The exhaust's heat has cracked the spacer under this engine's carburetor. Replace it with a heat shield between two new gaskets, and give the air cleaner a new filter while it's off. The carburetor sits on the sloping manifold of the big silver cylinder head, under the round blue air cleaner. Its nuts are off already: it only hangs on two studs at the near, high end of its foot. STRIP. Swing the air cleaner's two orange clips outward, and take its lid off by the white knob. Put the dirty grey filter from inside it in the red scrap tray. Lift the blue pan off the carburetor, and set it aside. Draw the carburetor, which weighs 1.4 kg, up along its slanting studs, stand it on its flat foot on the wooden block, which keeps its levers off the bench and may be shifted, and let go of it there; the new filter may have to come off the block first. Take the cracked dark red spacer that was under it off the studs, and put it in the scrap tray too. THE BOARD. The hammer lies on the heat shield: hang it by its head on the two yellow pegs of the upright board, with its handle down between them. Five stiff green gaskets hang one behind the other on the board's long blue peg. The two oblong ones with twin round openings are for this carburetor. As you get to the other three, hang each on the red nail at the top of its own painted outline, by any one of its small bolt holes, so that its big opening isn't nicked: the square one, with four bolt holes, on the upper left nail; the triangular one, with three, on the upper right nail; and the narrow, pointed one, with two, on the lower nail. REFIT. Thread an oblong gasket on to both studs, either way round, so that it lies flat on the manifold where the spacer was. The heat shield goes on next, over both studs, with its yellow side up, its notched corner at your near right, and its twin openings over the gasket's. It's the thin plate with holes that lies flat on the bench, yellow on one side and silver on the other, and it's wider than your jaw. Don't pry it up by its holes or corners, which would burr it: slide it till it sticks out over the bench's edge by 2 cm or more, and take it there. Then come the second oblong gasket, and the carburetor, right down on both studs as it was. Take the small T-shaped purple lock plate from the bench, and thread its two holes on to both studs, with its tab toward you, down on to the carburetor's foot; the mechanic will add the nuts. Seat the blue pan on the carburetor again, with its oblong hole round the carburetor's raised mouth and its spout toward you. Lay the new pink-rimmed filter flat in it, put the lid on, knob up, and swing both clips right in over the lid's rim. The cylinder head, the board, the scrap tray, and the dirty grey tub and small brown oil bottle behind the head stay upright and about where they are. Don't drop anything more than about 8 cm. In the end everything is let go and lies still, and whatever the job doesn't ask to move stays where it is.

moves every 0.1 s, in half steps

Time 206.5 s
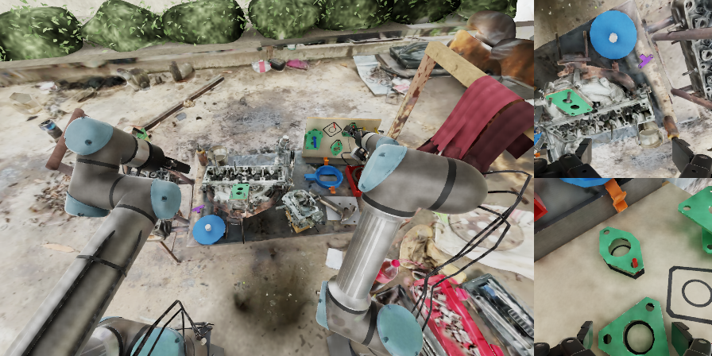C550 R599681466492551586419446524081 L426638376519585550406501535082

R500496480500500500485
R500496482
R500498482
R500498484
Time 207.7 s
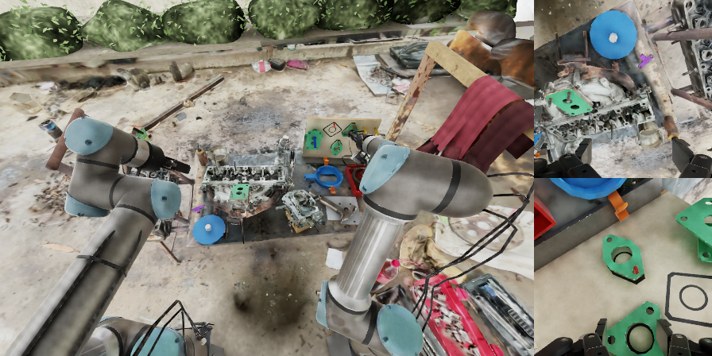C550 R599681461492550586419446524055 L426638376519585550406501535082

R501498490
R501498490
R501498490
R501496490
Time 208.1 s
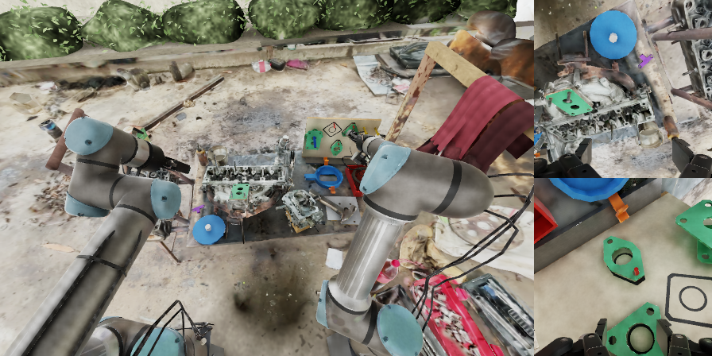C550 R599681460492550586420446524055 L426638376519585550406501535082

R501496490
R501496492
R501496494
R500496496
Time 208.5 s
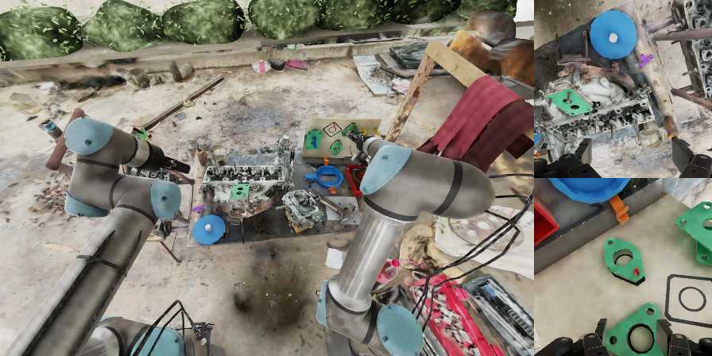C550 R599681459492550586420446524055 L426638376519585550406501535082

R500496496
hold
R500500496498500500500
R499506492495504506500
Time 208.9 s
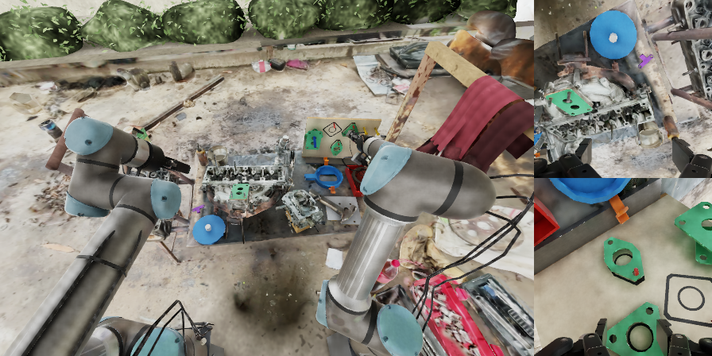C550 R599680459492550586420446524055 L426638376519585550406501535082

R498514484490508515500
R495524473483514527500
R492534461478522538500
R487544447471530547500
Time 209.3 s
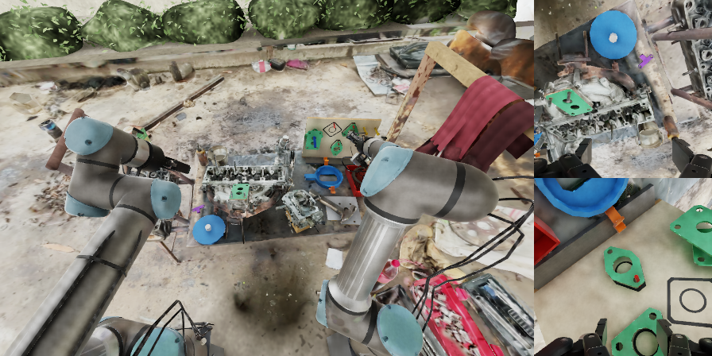C550 R598683456491554584426440531055 L426638376519585550406501535082

R484552434465536555500
R480560420460544562500
R475566407455550568500
R472572395451556572500
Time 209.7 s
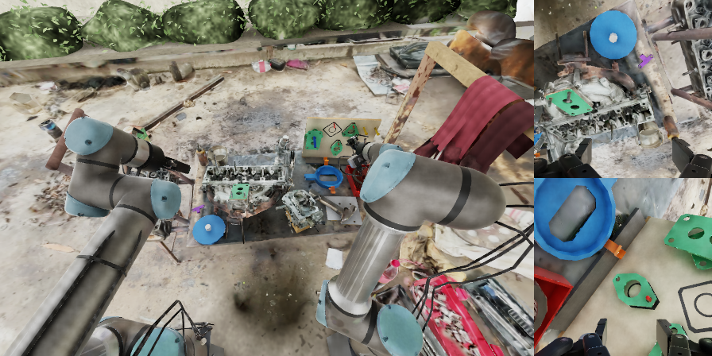C550 R596689447490564576450431552055 L426638376519585550406501535082

R467574382447562573500
R462578372443568575500
R459578361441572573500
R456578355439576570500
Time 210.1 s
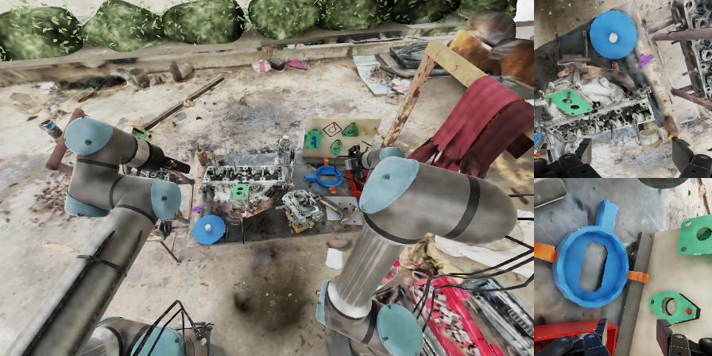C550 R592698432487577563488436576055 L426638376519585550406501535082

R452576351439578566500
R451572347438578562500
R450568349438576556500
R450564351441574551500
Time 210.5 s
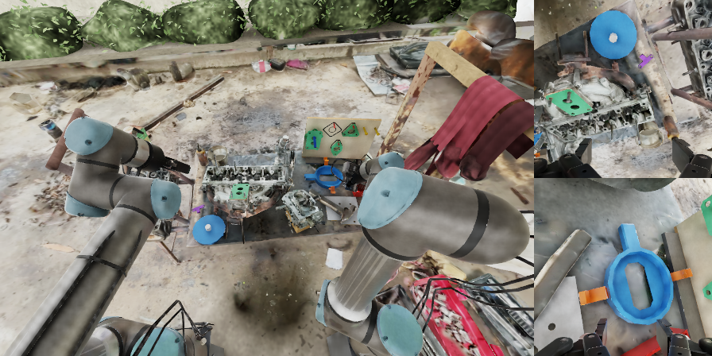C550 R586707414482587546529460587055 L426638376519585550406501535082

R452558357443570545500
R455552367448566537500
R459544380453558532500
R464536396459550526500
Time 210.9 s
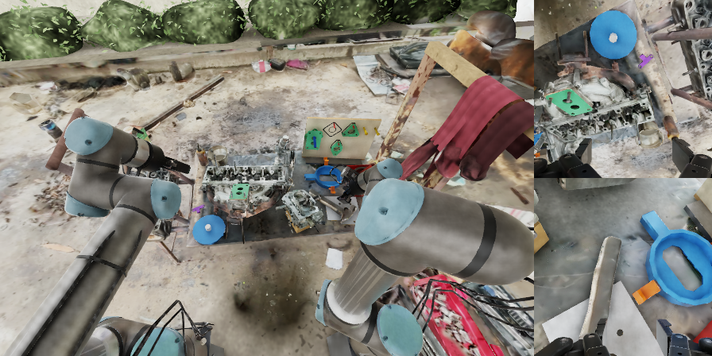C550 R581713398478592532557486581055 L426638376519585550406501535082

R470528417468540519500
R478520440477530514500
R486514460485518509500
R492508477489510505500
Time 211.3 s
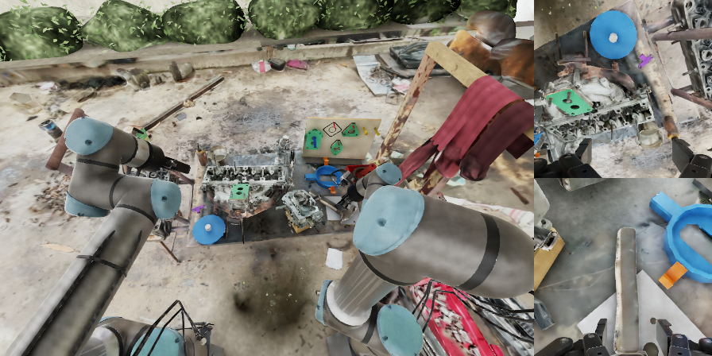C550 R578716390476594525569498573055 L426638376519585550406501535082

R497506488494506501500
R499504494
hold
hold
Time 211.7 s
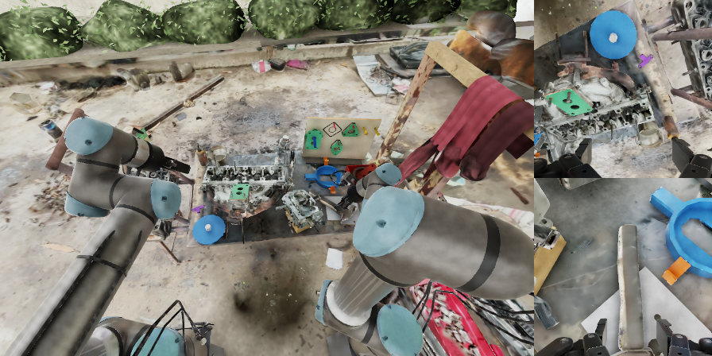C550 R578716389476594524570500572055 L426638376519585550406501535082

hold
hold
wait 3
R500504502
R500508504
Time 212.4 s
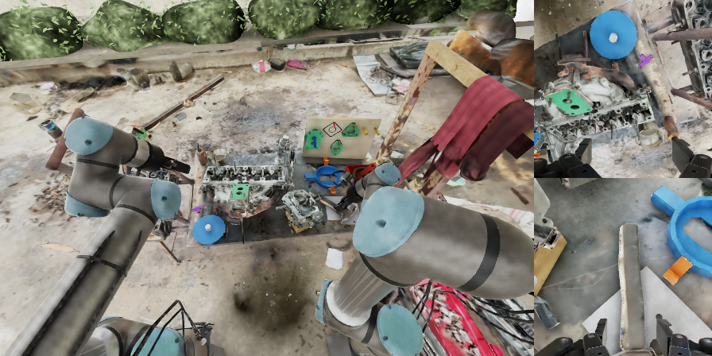C550 R578716388476594524570500571055 L426638376519585550406501535082

R499512506
R499514506
R499516506
R499514506
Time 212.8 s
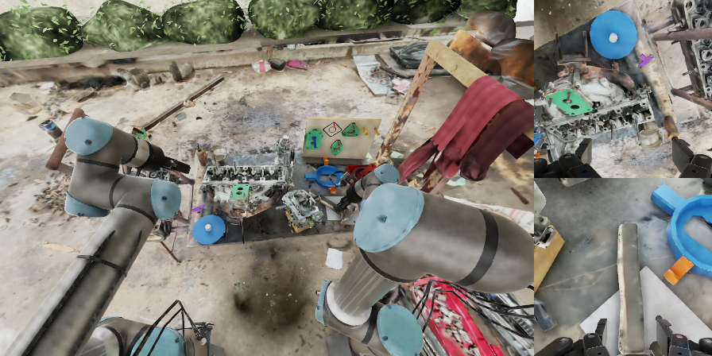C550 R578718389476594524570500571055 L426638376519585550406501535082

R498514504
R498512504
R498512504
R498510504
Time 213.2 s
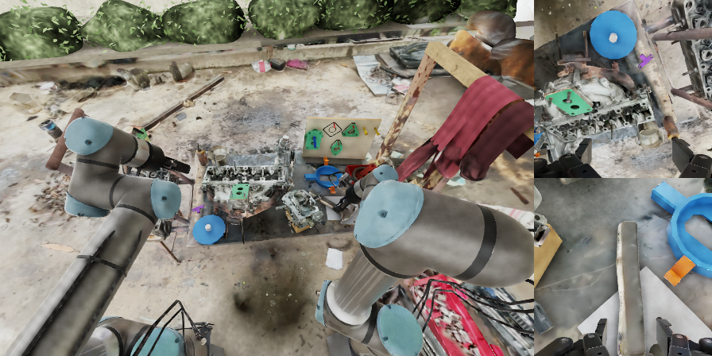C550 R577720390476594524570500571055 L426638376519585550406501535082

R500510502
R500510502
R500508502
R500508502
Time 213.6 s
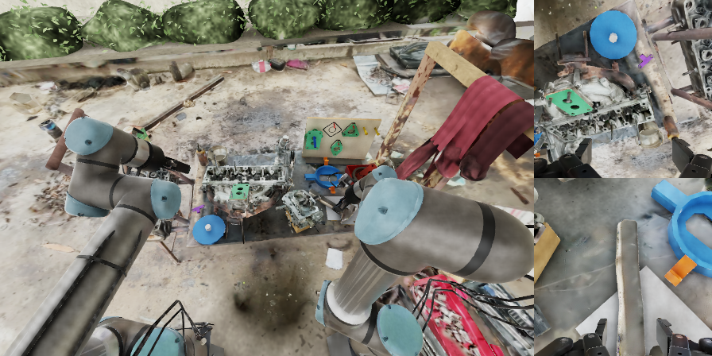C550 R577721390476594524570500571055 L426638376519585550406501535082

R500508502
R498508502
R498508502
R498508502
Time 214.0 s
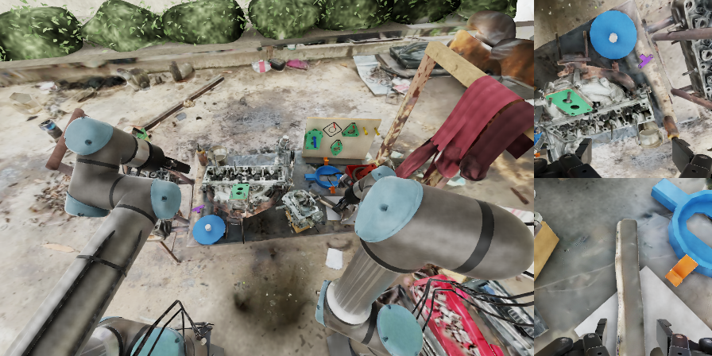C550 R577722390476594524570500571055 L426638376519585550406501535082

R500508502
R500508502
R500506500
hold
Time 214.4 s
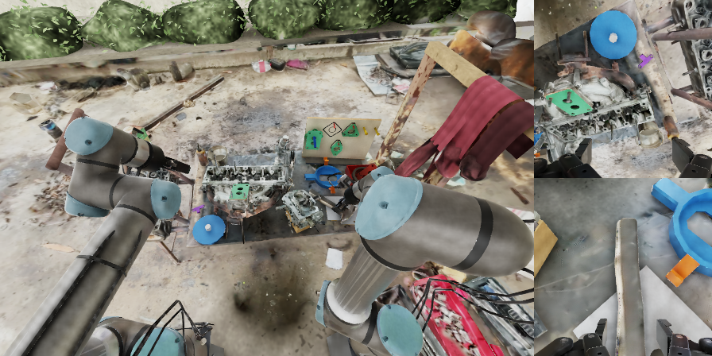C550 R577722391476594524570500571055 L426638376519585550406501535082

hold
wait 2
R498506502
R498512504
R495520506
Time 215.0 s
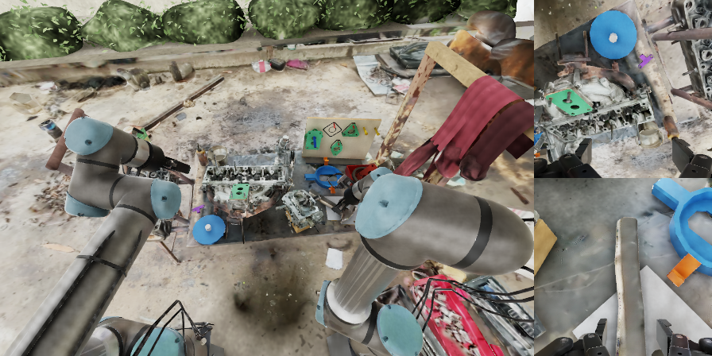C550 R577723391476594524570500571055 L426638376519585550406501535082

R493524507
R495520506
R495518506
R496516504
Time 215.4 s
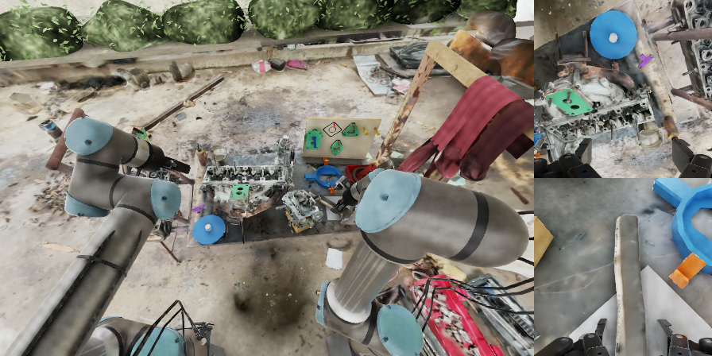C550 R576726391476594524570500571055 L426638376519585550406501535082

R496512504
R498510502
R498506502
R500504502
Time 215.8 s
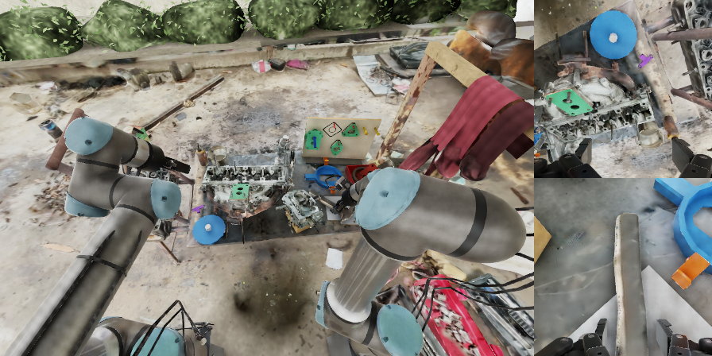C550 R576727392476594524570500571055 L426638376519585550406501535082

R500502500500502500460
R500500500500502500460
R500500500500502500460
hold
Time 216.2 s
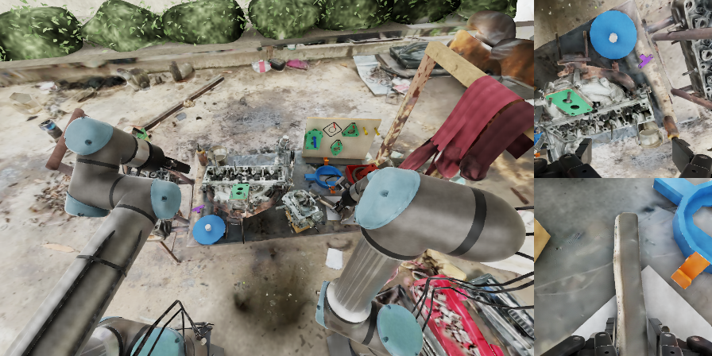C550 R576727392476594524571500571036 L426638376519585550406501535082

R500500500500500500462
R500500500500500500467
R500500500500500500467
R500500500500500500467
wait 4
R502492498
R505484494
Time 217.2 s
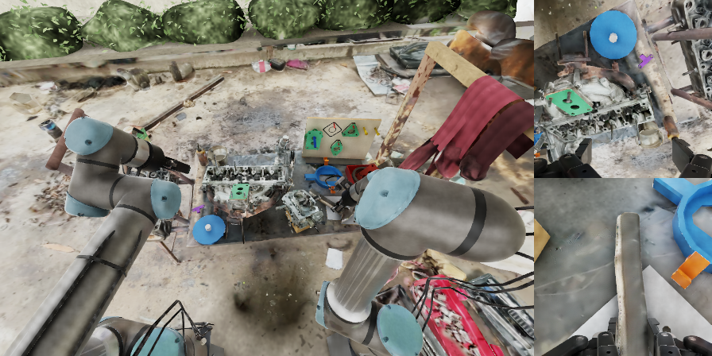C550 R576727392476594524571500571034 L426638376519585550406501535082

R509474491
R513466487
R515464487
R513464487
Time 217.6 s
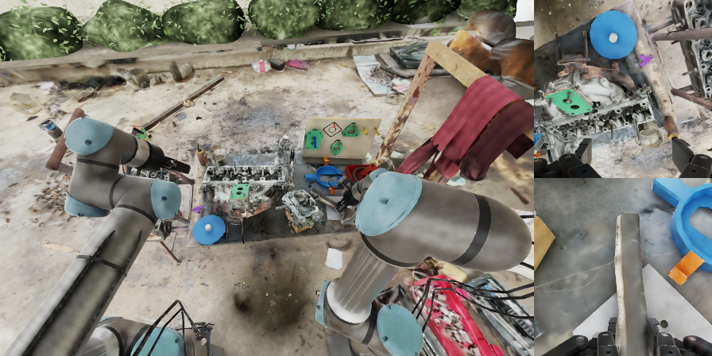C550 R577724390476594524571500571034 L426638376519585550406501535082

R511472489
R507480493
R504488496
R502494498
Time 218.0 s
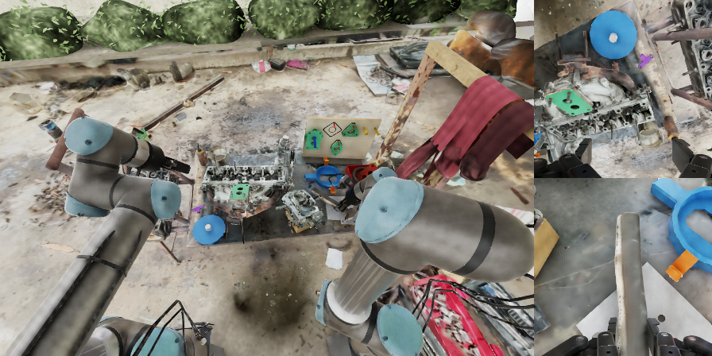C550 R578722389476594524571500571034 L426638376519585550406501535082

R502496500
hold
R502496502502498500490
R505490509506490497490
R508482519515480491490
R513470529521466486490
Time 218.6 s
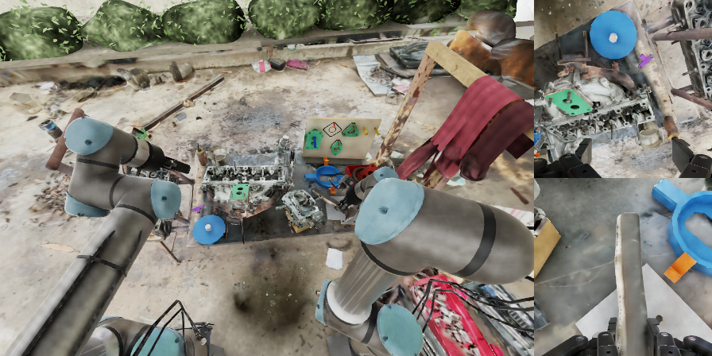C550 R578720390476594525568497573034 L426638376519585550406501535082

R518458542530454479490
R521446550537442471490
R526434559544432464490
R528424563546426458490
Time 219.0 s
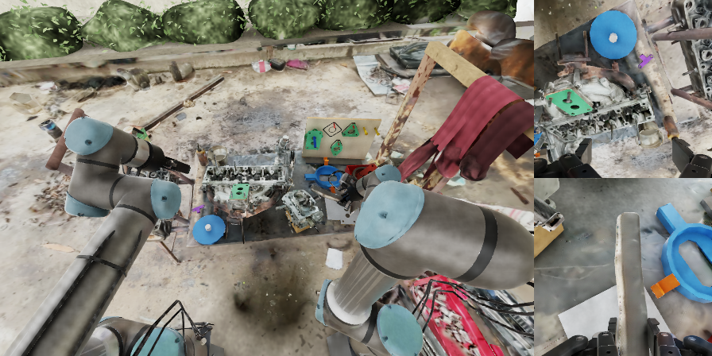C550 R581715395480592533549480585034 L426638376519585550406501535082

R528418565549422452490
R528412565549420448490
R526410561547422446490
R525412557543426446490
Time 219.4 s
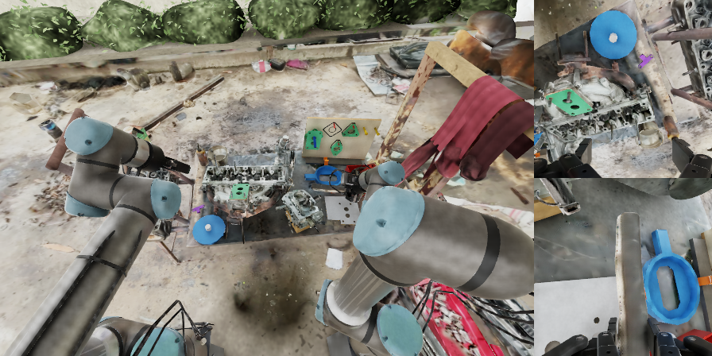C550 R584705402485588546513456589034 L426638376519585550406501535082

R523416552539434448490
R520424544535442453490
R517436536528452459490
R511452527521464470490
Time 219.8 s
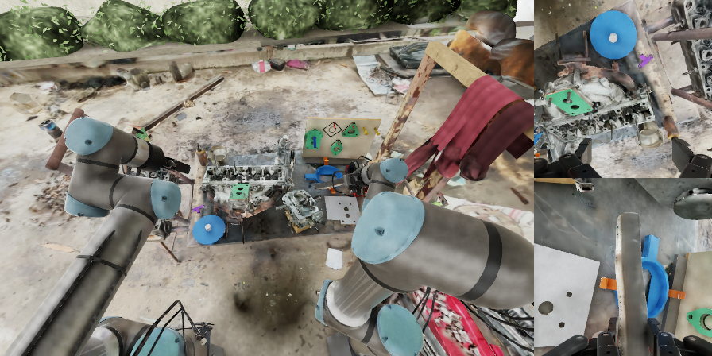C550 R586696408489583555481444581034 L426638376519585550406501535082

R508468519514478479490
R505480513509488489490
R503488508505494494490
R501492506
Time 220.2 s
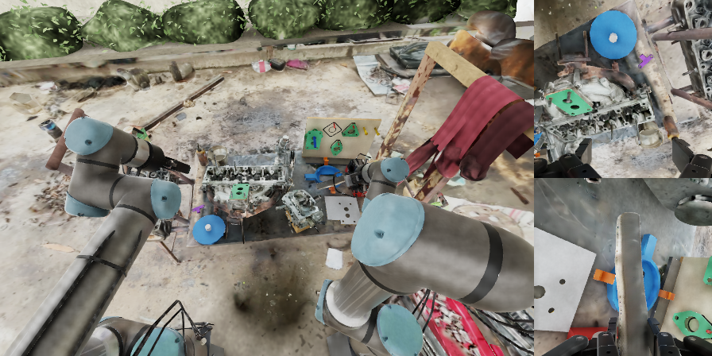C550 R587693409490581558472442577034 L426638376519585550406501535082

R502494504
R500496502
hold
hold
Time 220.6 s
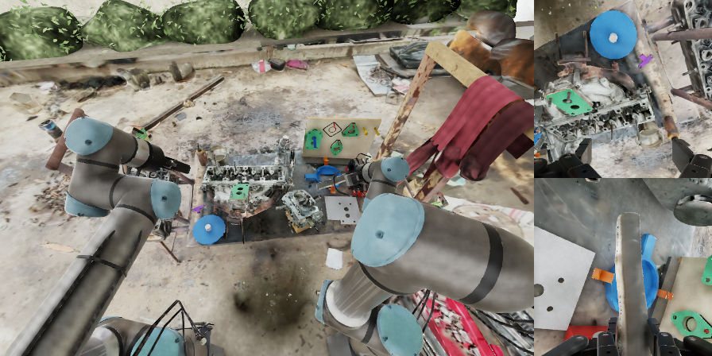C550 R587693409490581558471442576034 L426638376519585550406501535082

R503498506502498496490
R512492519507492491490
R526484541516482481490
R542474566525472468490
R558464588532462455490
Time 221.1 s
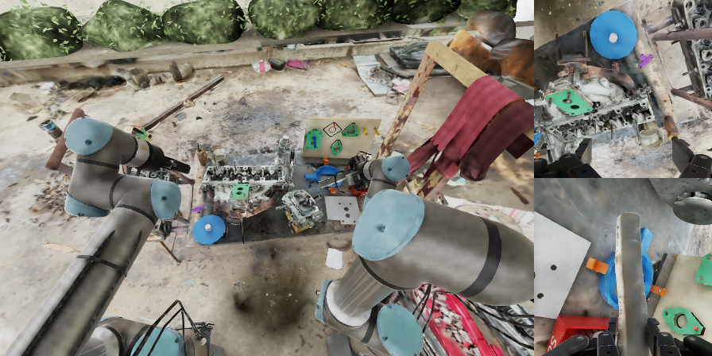C550 R589691414492578562462440571034 L426638376519585550406501535082

R572454607540454442490
R583446619545448428490
R590442625548446416490
R595438624551446408490
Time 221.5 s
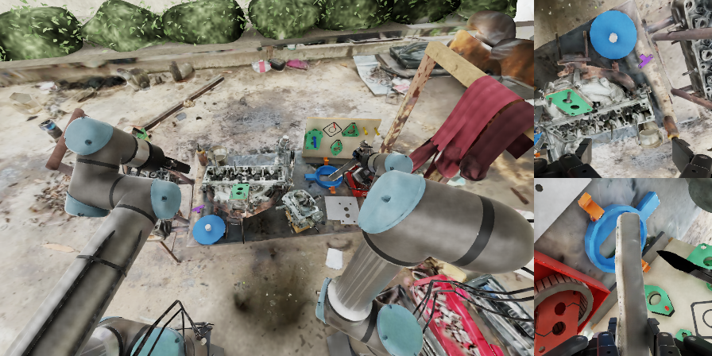C550 R599684427498567574433444549034 L426638376519585550406501535082

R595440618550448402490
R592442607548450400490
R585446595544456402490
R577452580539462405490
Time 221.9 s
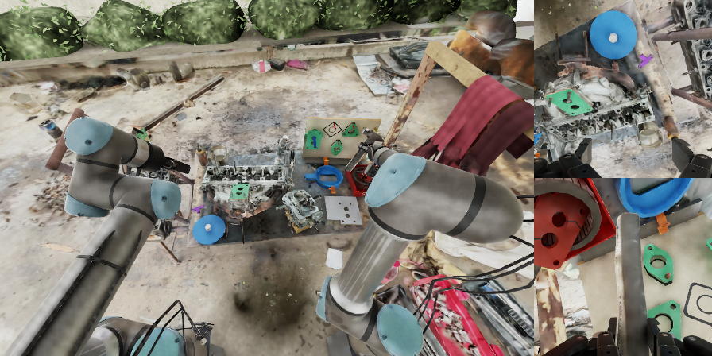C550 R610677441504550587408469522034 L426638376519585550406501535082

R566460565534470415490
R554470549527476428490
R539480534521484448490
R524488520513490465490
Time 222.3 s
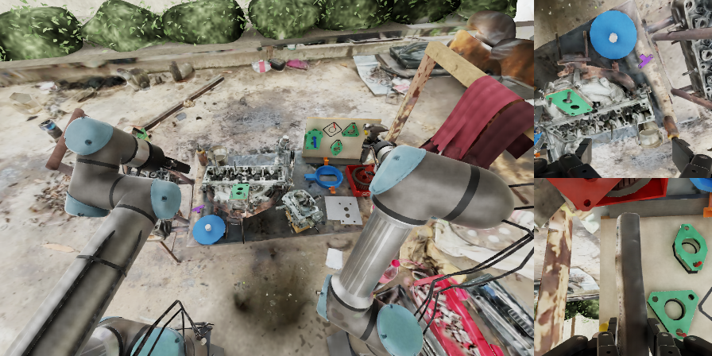C550 R617672448508536593400497510034 L426638376519585550406501535082

R515496511508494481490
R507500507503498490490
R504502502
hold
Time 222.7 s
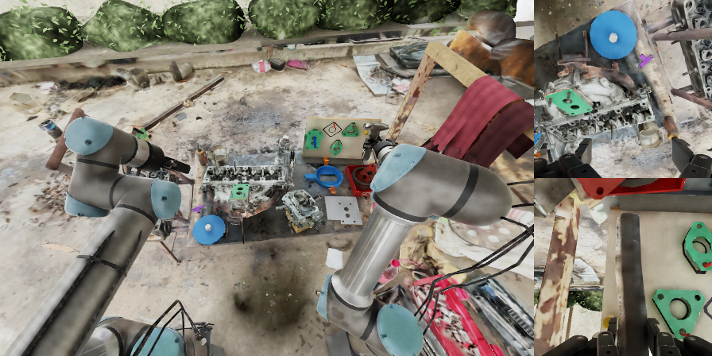C550 R618672449509534594400503508034 L426638376519585550406501535082

hold
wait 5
R499510506
R501520510
R500528518
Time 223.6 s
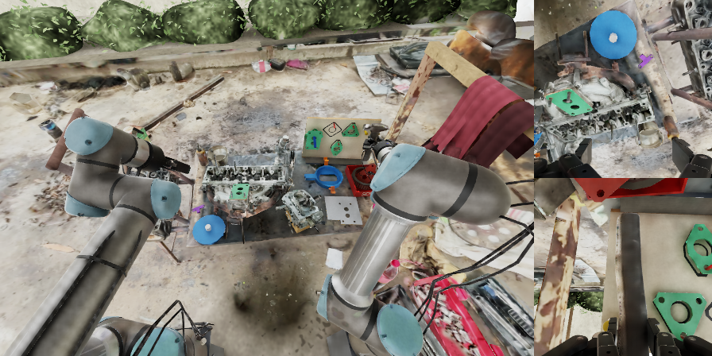C550 R618673449509534594400504508034 L426638376519585550406501535082

R502532522
R502532524
R503530528
R503528534
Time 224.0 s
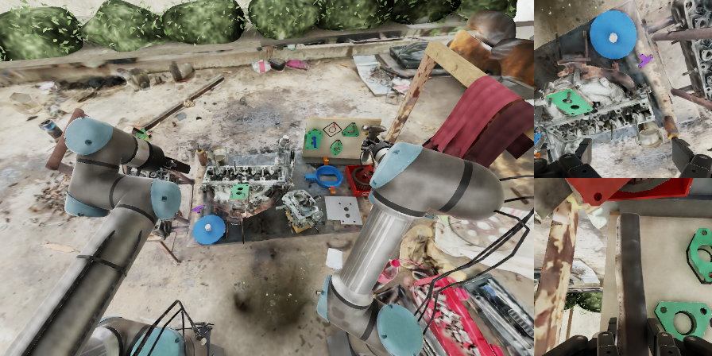C550 R618677452509534594400503508034 L426638376519585550406501535082

R503522530
R503516534
R505514537
R503512536502500502490
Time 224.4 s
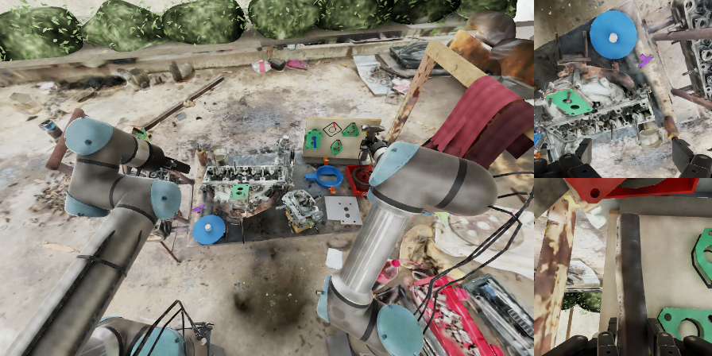C550 R619680456509534594400504508034 L426638376519585550406501535082

R501514534502500504490
R499514528501500508490
R500514524501500510490
R498512518501500510490
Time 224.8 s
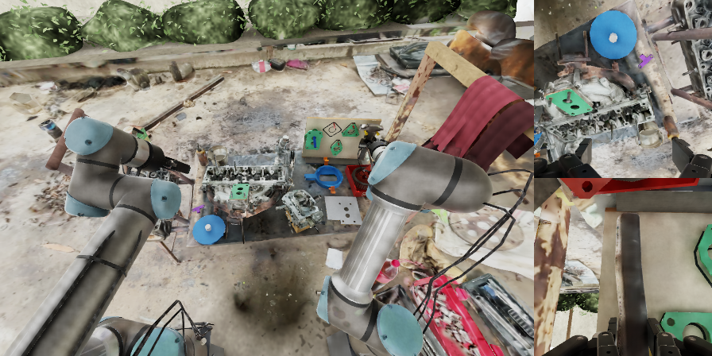C550 R619681459508533594400501508034 L426638376519585550406501535082

R499510514501500510490
R499508510499500508490
R499506506
R500504504
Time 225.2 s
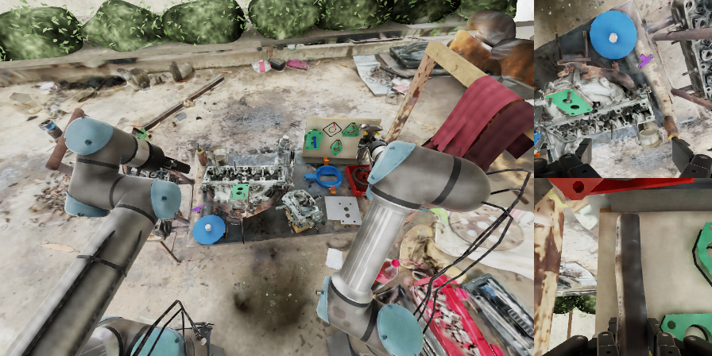C550 R619683461507534594400497508034 L426638376519585550406501535082

hold
R500500502500500500521
R500500502500500500521
R500498502502500500521
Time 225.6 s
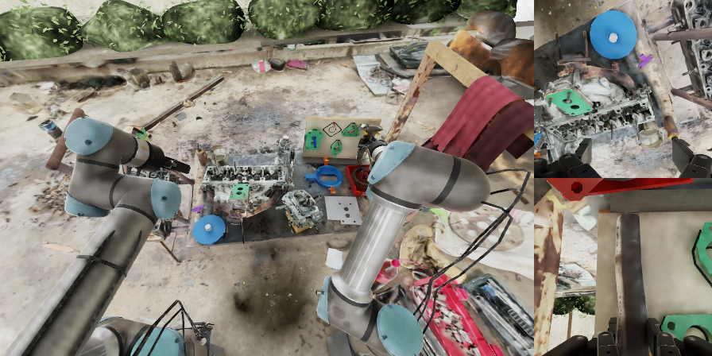C550 R618683461507534594400497508037 L426638376519585550406501535082

R500500500500500500521
R500500500500500500514
hold
hold
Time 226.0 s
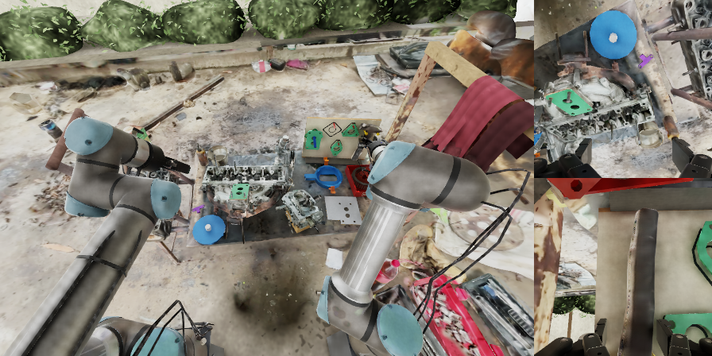C550 R618683461507534594400497508055 L426638376519585550406501535082

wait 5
R499496490
R498494482
R500492482
R500488478502500500509
R500488476502500500509
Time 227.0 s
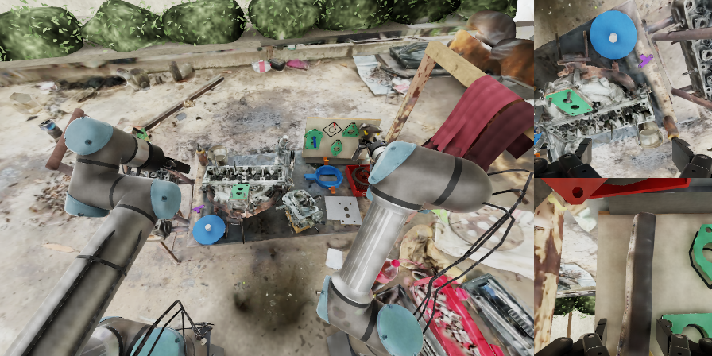C550 R618682459507534594400497508055 L426638376519585550406501535082

R501488474502500500509
R501488474500500500509
R500490478
R500490478500500500514
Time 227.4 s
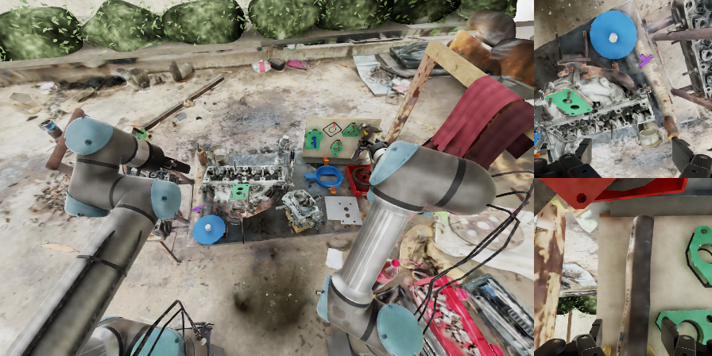C550 R618681456506534594400497508064 L426638376519585550406501535082

R500490480500500500514
R500492482500500500514
R502492482502500500514
R502492484
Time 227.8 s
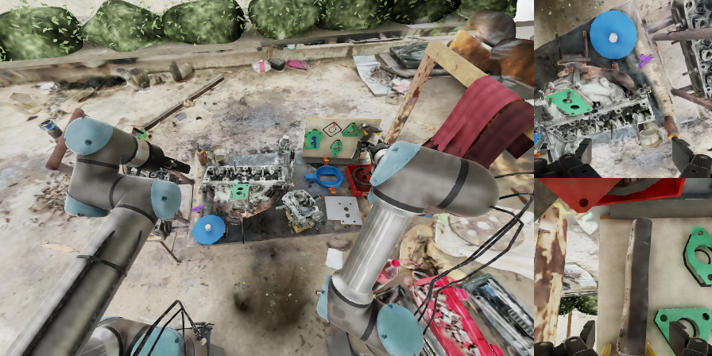C550 R618681454506534594400497508078 L426638376519585550406501535082

R501492486
R501492486
R501492488
R501492490
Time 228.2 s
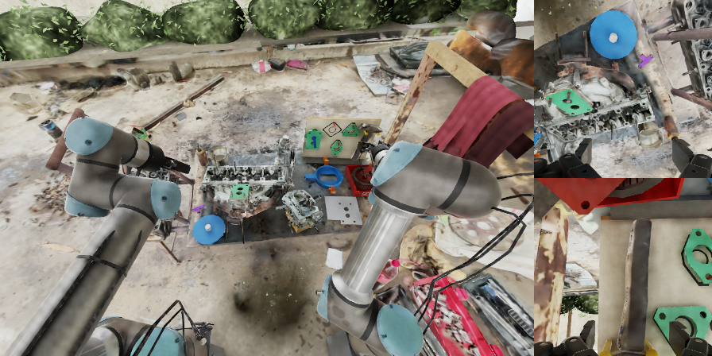C550 R618680452506534594400497508078 L426638376519585550406501535082

R501494492
R501494492500500500510
R501494492500500500510
R501494492500500500510
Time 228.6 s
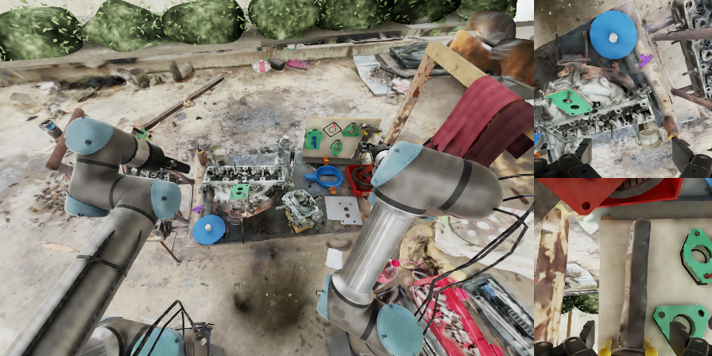C550 R618679451506534594400496508083 L426638376519585550406501535082

R501496492500500500510
R501496492
R501496492
R501496492
